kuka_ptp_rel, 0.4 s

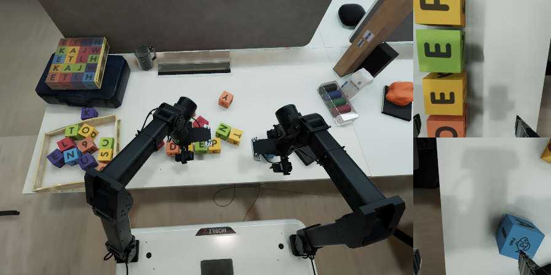R joints 12 91 77 -72 -9 -77, 285 -206 138, 0 18 -98, 100 1 0, 74. L joints -31 112 99 -71 7 59, 338 89 123, 0 -17 -99, -100 -3 0, 74. Camera 32 31 886, 41 -1 -91, -4 -100 0

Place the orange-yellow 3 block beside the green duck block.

R: GRIP(74.8)
L: PTP_REL {A1 14.53, A2 -16.40, A3 -14.98, A4 -3.41, A5 1.41, A6 14.65}
L: GRIP(74.3)
